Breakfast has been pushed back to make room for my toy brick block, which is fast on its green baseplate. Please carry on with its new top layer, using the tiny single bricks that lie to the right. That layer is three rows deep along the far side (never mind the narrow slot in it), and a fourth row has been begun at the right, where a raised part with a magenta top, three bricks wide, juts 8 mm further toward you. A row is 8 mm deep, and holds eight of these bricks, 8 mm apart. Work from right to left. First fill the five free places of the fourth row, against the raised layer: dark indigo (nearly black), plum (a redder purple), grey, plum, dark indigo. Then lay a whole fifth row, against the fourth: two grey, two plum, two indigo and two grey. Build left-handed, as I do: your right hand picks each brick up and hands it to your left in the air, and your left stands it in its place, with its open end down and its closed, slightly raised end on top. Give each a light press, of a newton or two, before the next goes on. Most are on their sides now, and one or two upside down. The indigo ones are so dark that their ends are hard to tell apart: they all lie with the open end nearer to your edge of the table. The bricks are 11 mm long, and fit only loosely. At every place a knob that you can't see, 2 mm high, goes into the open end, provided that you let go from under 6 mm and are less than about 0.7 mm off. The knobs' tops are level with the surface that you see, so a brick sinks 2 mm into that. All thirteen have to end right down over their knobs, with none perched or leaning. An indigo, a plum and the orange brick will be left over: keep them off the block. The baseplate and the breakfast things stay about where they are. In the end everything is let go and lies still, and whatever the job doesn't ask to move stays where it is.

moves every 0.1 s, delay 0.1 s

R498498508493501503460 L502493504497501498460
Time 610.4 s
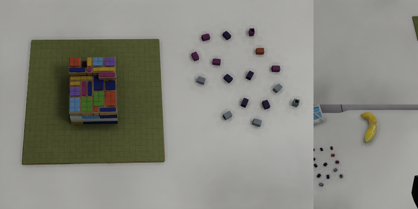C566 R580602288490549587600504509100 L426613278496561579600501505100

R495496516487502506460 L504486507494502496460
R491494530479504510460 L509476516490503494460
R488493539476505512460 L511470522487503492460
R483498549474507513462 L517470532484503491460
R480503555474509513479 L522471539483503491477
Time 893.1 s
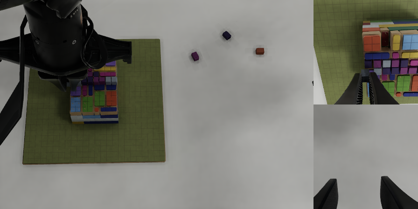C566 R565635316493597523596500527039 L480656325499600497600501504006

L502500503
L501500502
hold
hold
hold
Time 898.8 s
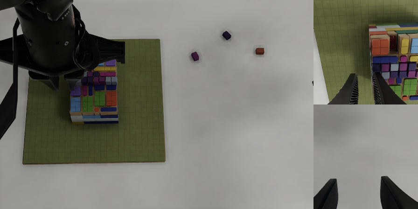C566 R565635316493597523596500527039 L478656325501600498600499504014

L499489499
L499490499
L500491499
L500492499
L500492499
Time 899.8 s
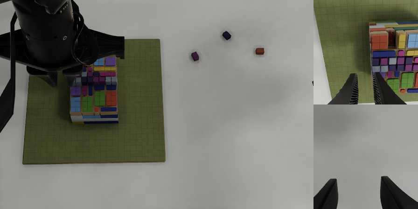C566 R565635316493597523596500527039 L478654325500600498600500504014

hold
hold
L497490501500501499526
L494479501501501499526
L480467497504505499514
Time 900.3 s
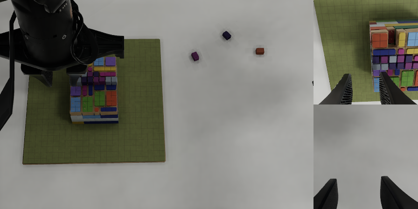C566 R565635316493597523596500527039 L478652325500600498600500504032

L468461494506507498500
L452466486509511498500
L442474480510513499500
L440486474512515501500
L443493474514515502500
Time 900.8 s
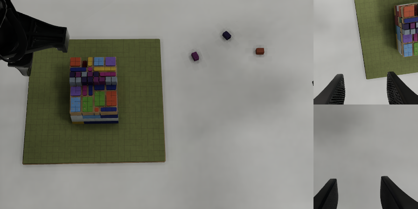C566 R565635316493597523596500527039 L462637320505600508600496492039

L455500477513513502500
L465504480511511502500
L480504489507508502500
L491503496504505501500
L497503501
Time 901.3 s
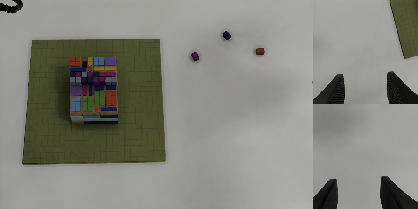C566 R565635316493597523596500527039 L447635310505598521597500477039

L499503502
L499503501
L500504500
L500503500
L500502500
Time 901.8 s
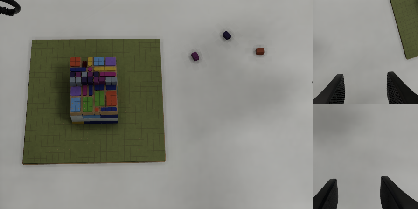C566 R565635316493597523596500527039 L446636311505597522597500476039

hold
hold
hold
hold
hold
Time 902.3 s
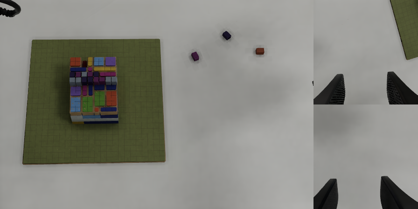C566 R565635316493597523596500527039 L446636311506597522597500476039

hold
hold
hold
hold
hold
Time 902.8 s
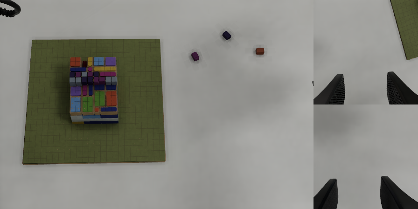C566 R565635316493597523596500527039 L446636311505597522597500476039

hold
hold
hold
hold
hold
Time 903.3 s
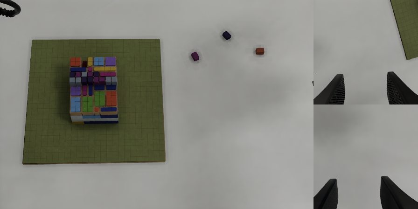C566 R565635316493597523596500527039 L446636311505597522597500476039

done
